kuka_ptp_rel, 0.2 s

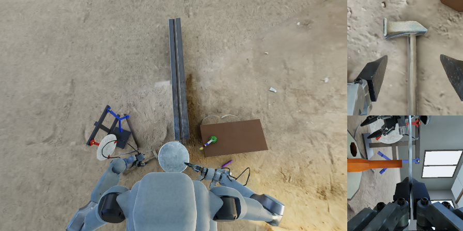R joints -77 35 -21 84 -82 15 60, 209 -95 240, 38 92 1, -1 -1 100, 3. L joints 92 -49 -21 -101 6 17 41, 260 207 97, 26 -47 -84, -87 -49 0, 65. Camera 79 -26 1516, 36 1 -93, 0 -100 -1

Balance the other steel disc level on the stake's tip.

R: PTP_REL {A1 -0.22, A2 -0.02, A3 -0.11, A4 -0.17, A5 -0.15, A6 -0.24, A7 0.35}
R: GRIP(0.0)
L: GRIP(65.4)
